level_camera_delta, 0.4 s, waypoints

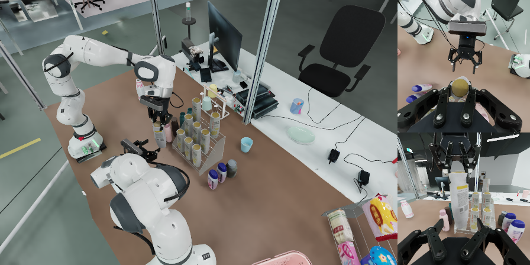R -236 973 754, 61 22 76, 78 0 -62, 88. L -207 871 794, -21 92 -34, -86 0 52, 43. Camera 1262, 0 76 65, 100 0 0

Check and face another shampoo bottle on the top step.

R500500499500500500499 L508453502500448500461
